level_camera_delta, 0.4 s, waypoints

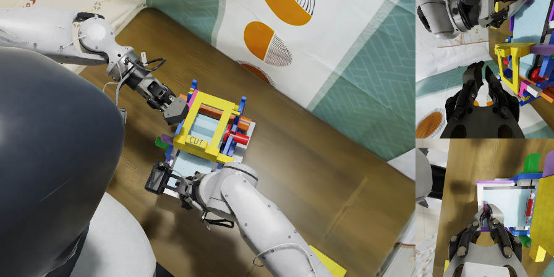R -61 986 216, -46 86 20, 36 -2 93, 3. L -63 853 356, 73 33 -60, -24 94 23, 2. Camera 1105, 0 94 33, 100 0 0

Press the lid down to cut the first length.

R500500500500500500497 L519495483521521519499
